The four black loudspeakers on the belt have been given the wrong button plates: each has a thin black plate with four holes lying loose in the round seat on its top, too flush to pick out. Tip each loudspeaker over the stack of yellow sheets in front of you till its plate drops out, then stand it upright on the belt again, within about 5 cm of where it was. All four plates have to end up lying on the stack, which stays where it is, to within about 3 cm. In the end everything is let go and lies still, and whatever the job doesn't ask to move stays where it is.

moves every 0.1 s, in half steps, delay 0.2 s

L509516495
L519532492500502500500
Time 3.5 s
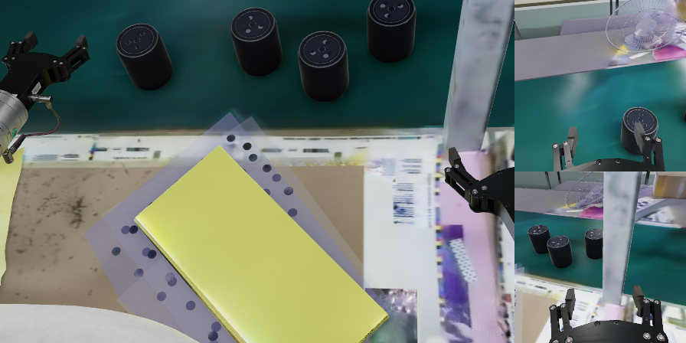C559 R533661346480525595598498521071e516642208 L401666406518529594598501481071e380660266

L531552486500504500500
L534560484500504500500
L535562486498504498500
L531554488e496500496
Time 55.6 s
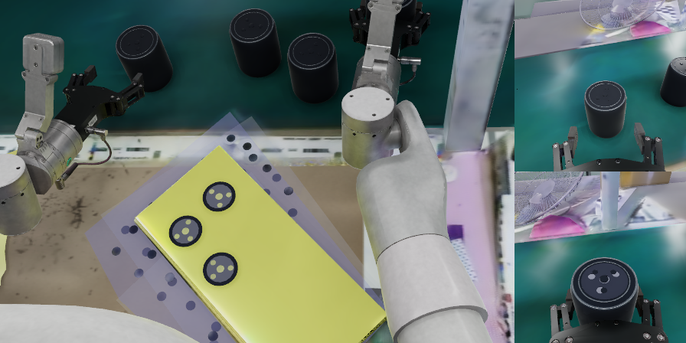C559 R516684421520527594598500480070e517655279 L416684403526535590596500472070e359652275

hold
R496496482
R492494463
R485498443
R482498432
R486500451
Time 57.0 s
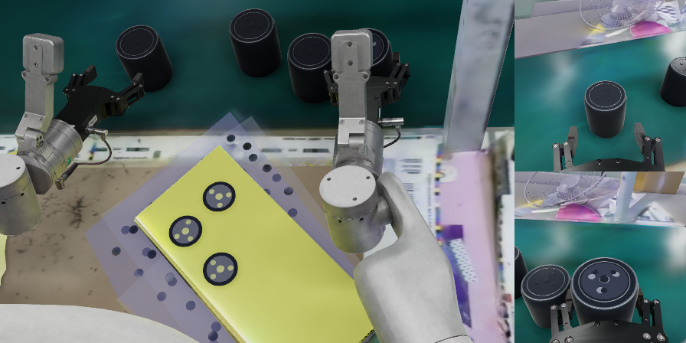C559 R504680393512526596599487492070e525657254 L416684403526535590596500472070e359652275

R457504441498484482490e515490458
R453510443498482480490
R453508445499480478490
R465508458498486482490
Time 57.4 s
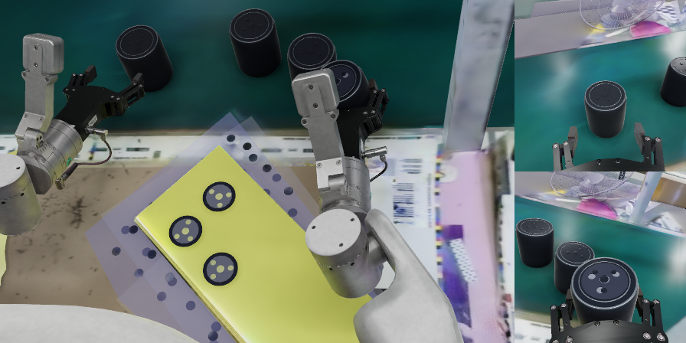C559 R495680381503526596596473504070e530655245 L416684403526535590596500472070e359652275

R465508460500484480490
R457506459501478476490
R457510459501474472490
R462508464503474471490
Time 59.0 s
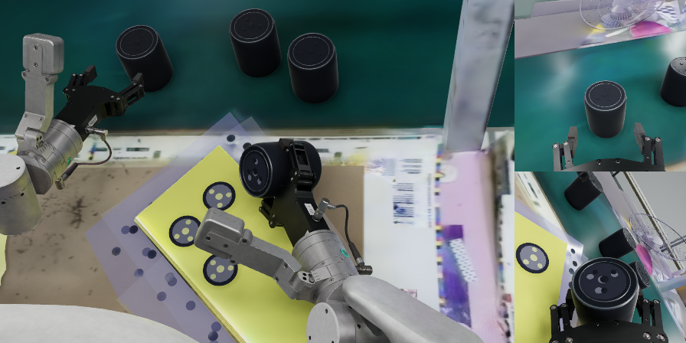C559 R472685359465527590545421541070e551641247 L416684403526535590596500472070e359652275

R491502495511478477490
R498500500521478459490
R502500504528482444490
R505500505529484440490
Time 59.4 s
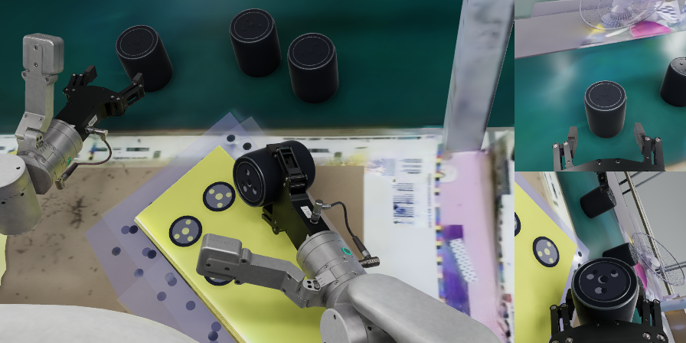C559 R470685357457527586525412539070e555638250 L416684403526535590596500472070e359652275

R503496506531482442490
R503494506531482442490
R505498507529484440490
R503496508518490466490
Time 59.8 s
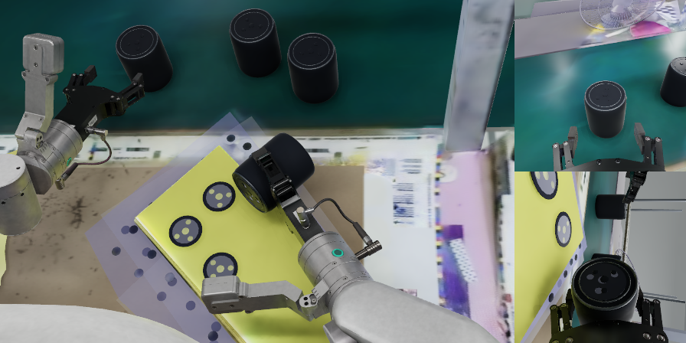C559 R470686357457526586480404519070e557635255 L416684403526535590596500472070e359652275

R503494508507498491490
R503496506e497504494
R502498504
hold
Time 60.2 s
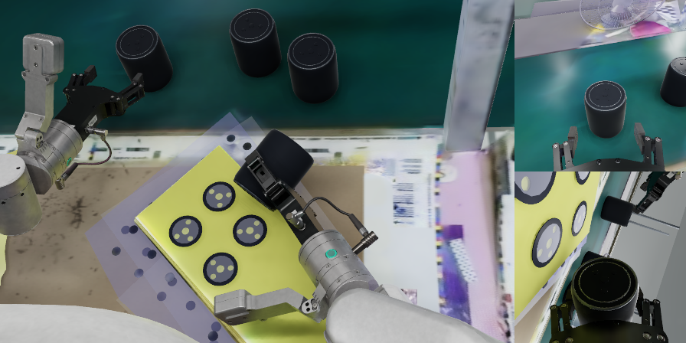C559 R470685357457526587459409508070e559634258 L416684403526535590596500472070e359652275

hold
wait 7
R500500500485508530490
R500500500471518560490
R500502498465520566490
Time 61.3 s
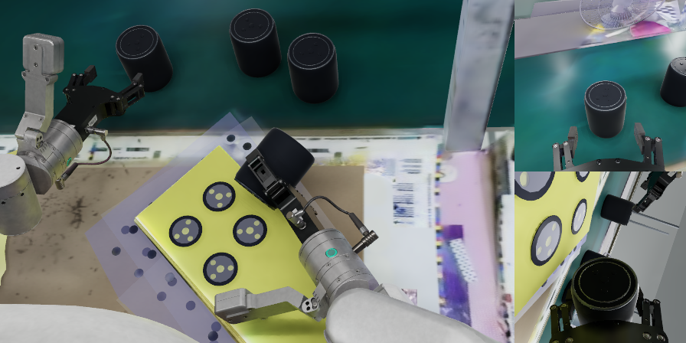C559 R471685358458526587463408510070e558634256 L416684403526535590596500472070e359652275

R498502496465520566490
R498500496466520568490
R495500495466520568490
R498500496468520568490
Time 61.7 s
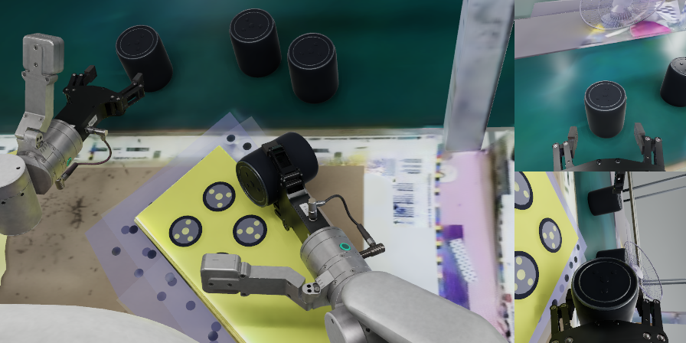C559 R471685358458527587513407535070e556637251 L416684403526535590596500472070e359652275

R496498496468520568490
R514498513478524549490e470524467
R527494527487526528490e467526474
R537492538490526521490
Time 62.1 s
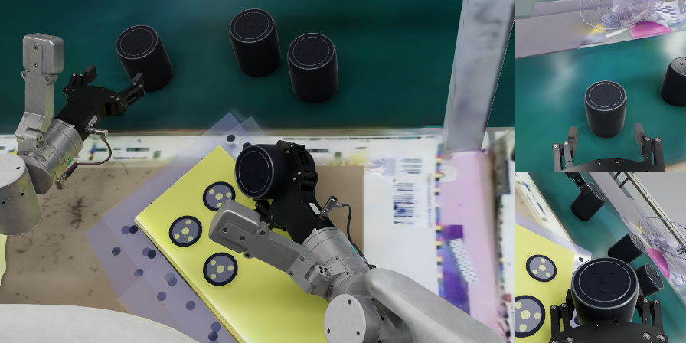C559 R471685359459527587558435548070e551641246 L416684403526535590596500472070e359652275

R544490545492526521490
R532490536496518515490
R531490539497514512490
R540490550498516514490
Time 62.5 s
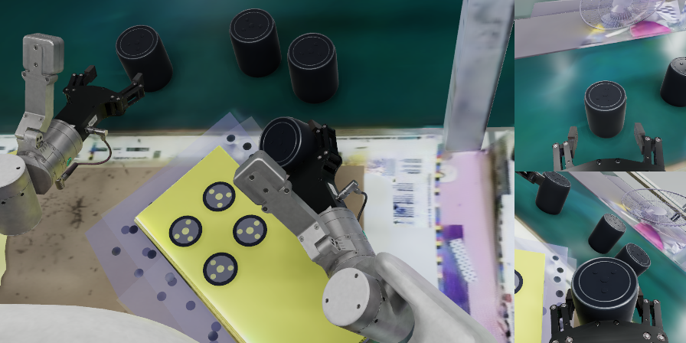C559 R479684366471528592576448540070e546645243 L416684403526535590596500472070e359652275

R549488557498518516490
R526490535499510510490
R526492537499510510490
R536494550498516514490
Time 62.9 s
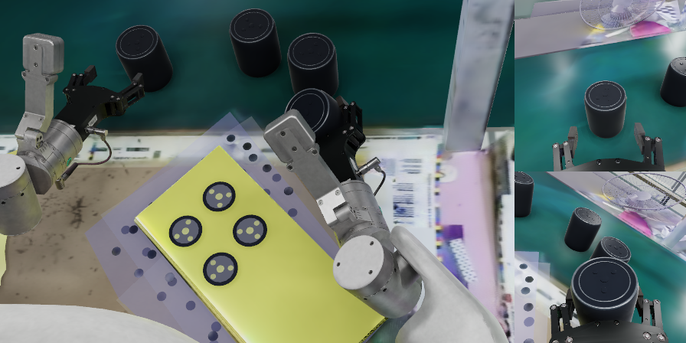C559 R488682375479527594584457532070e543648245 L416684403526535590596500472070e359652275

R545490561500518514490
R525490541501510510490
R525492541501512510490
R532496553500516514490
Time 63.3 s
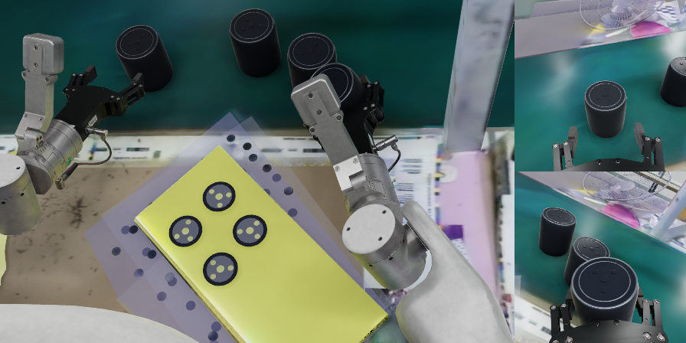C559 R495682384487528595590464523070e539651249 L416684403526535590596500472070e359652275

R540496564500518516490
R523492544501512512490e471514526
R521494546503514512490e465516526
R529502555502518516490
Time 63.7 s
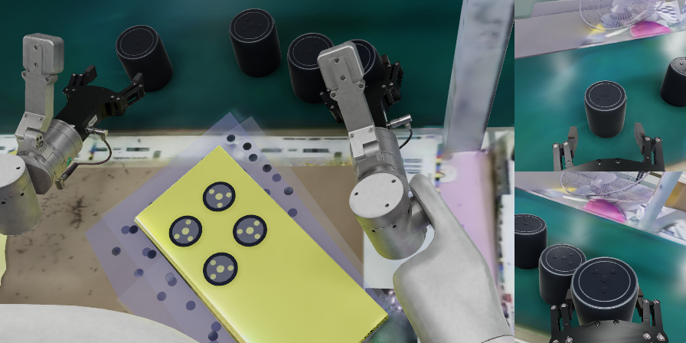C559 R502683393495528596595472513070e534653255 L416684403526535590596500472070e359652275

R527500555502518518490
R523498558504520520490
R526504563505524524490
R521504562505528526490
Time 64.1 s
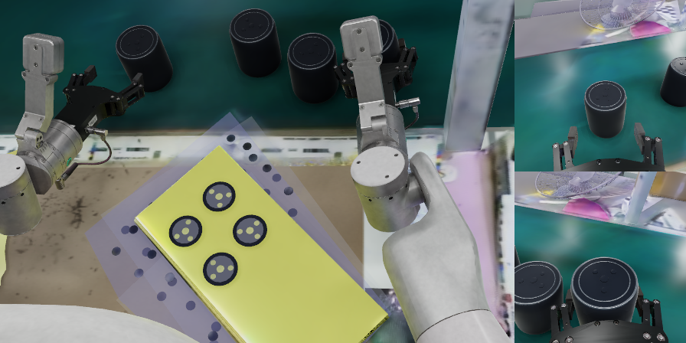C559 R509685403505528596598482500070e526656262 L416684403526535590596500472070e359652275

R517504556505528526490
R508506547504516516490
R507506541503506508490
R503498526
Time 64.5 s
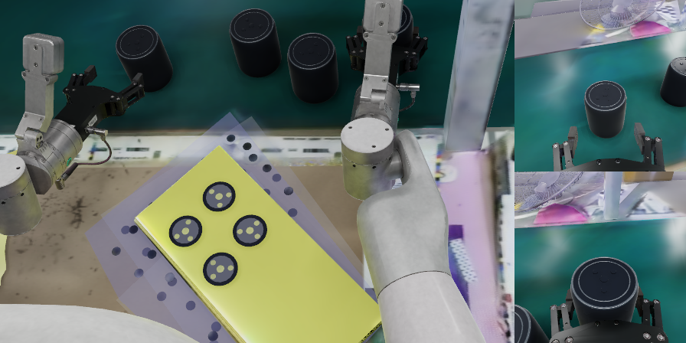C559 R514688413518528594598498481070e516657271 L416684403526535590596500472070e359652275

R501498522
R503504524
R502502518
R500498516
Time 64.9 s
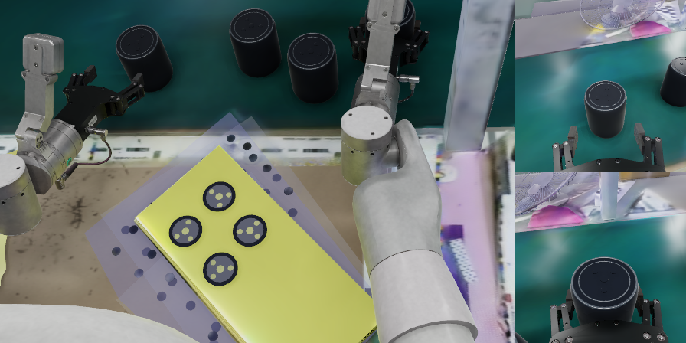C559 R515690418520528594598500479070e514656277 L416684403526535590596500472070e359652275

R498502514
R500502514
R497502512e510492517
R497502512e512492517
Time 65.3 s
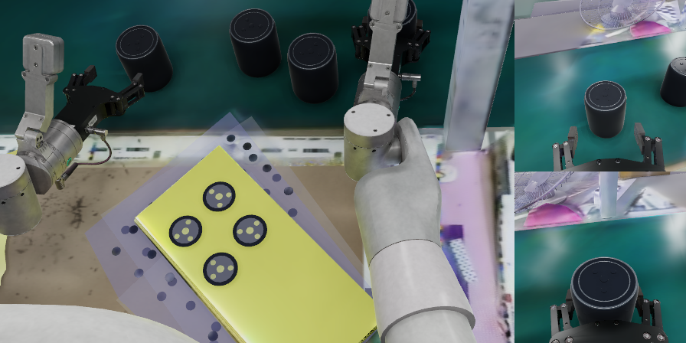C559 R516693420520528594598500479070e513655280 L416684403526535590596500472070e359652275

R499498510
R501498506
R498500504
R498500504502500500514
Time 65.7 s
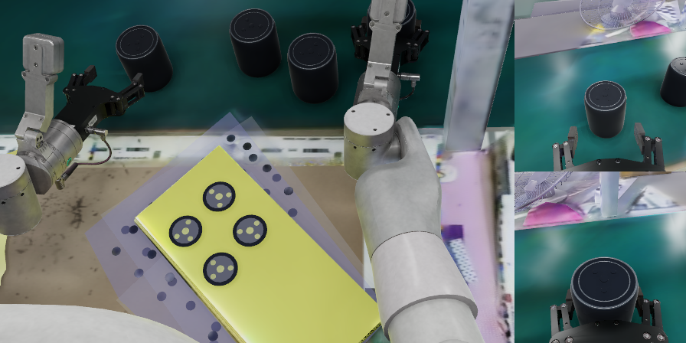C559 R516694421520528594598500479070e514654282 L416684403526535590596500472070e359652275

hold
R496500502
hold
hold
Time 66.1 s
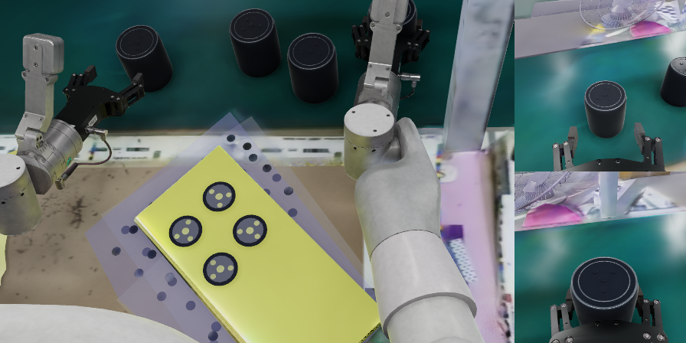C559 R516694422520527594598501479070e514654282 L416684403526535590596500472070e359652275

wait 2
R499502494
R499506488
R497510478
R497514472
R493512459
R492506449
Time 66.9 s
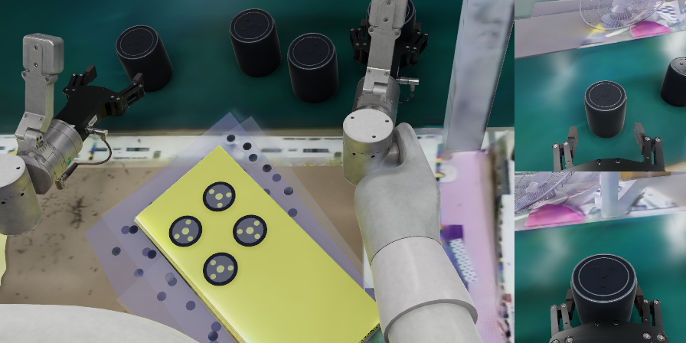C559 R515695420520526594598501479070e514655280 L416684403526535590596500472070e359652275

R490500449
R490490453
R493482460
R496480466
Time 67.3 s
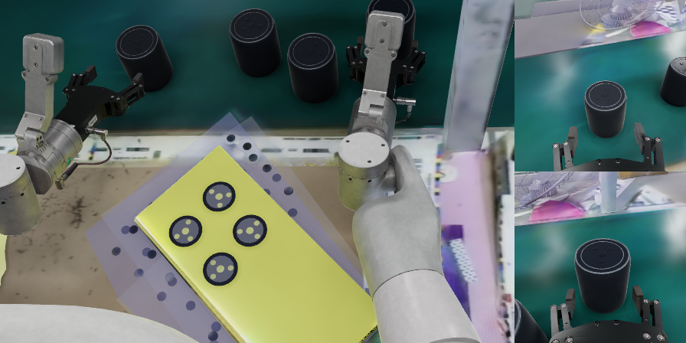C559 R513694411520526594598501479070e516657272 L416684403526535590596500472070e359652275

R499480472
R499482476
R502486480
R502486484
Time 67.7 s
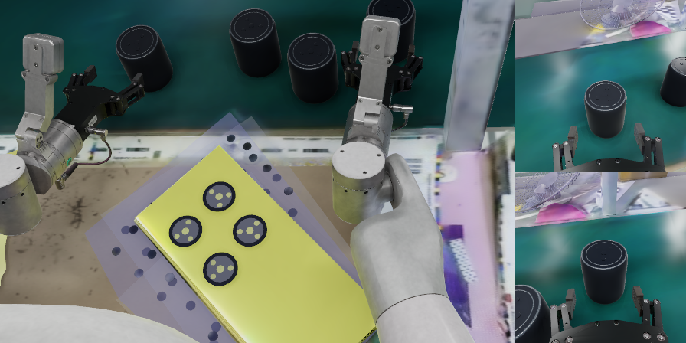C559 R511689406519526595598501480070e517658265 L416684403526535590596500472070e359652275

R502488486
R503488488
R505492487
R505492489
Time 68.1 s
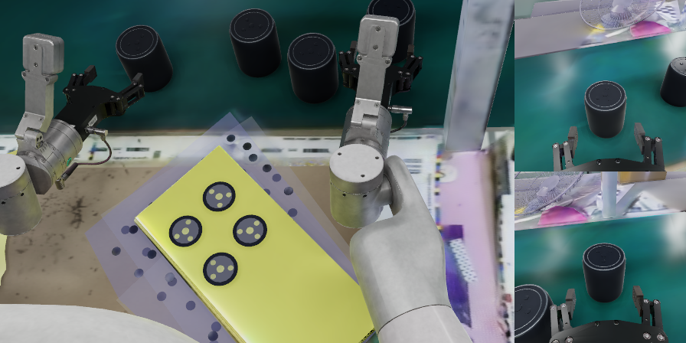C559 R511685403519526595598501480070e518658262 L416684403526535590596500472070e359652275

R505498491
R504502496
R504504498
R504502498
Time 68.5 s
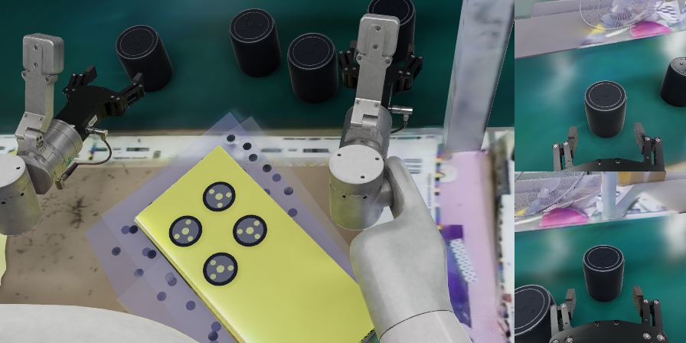C559 R511683402519526595598501480070e519658261 L416684403526535590596500472070e359652275

R504502498
R504502498
R504502498
hold
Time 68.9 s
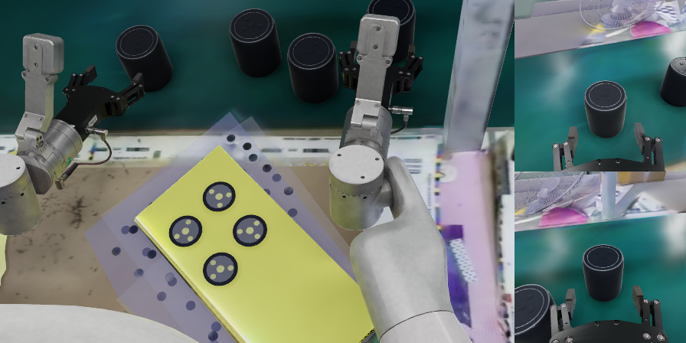C559 R511684402520526594598501480070e519658261 L416684403526535590596500472070e359652275

hold
hold
hold
hold
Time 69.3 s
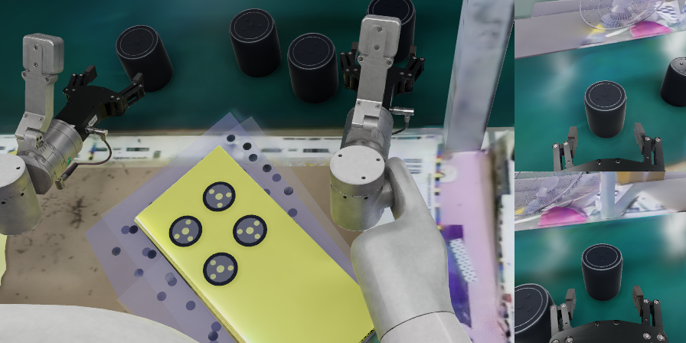C559 R511684401520527594598501479070e519658261 L416684403526535590596500472070e359652275

hold
hold
hold
hold
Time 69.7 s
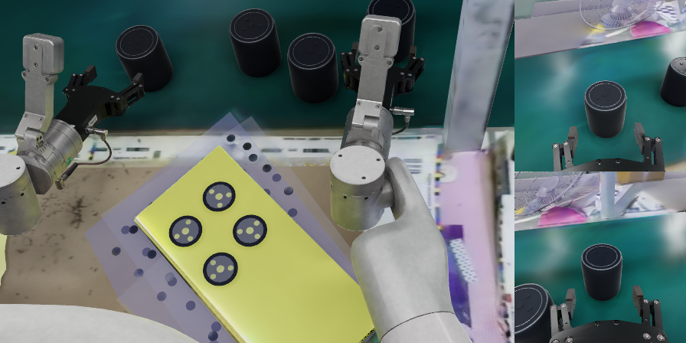C559 R511684401520527594598500479070e519658261 L416684403526535590596500472070e359652275

done
